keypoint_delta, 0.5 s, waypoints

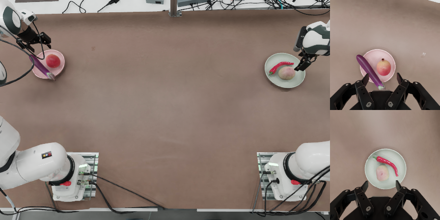R 663 922 543, -1 100 0, 43 0 90, 89. L -705 918 651, 0 100 0, 97 0 24, 88. Camera 1059, -3 95 30, 100 3 0

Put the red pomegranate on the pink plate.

done
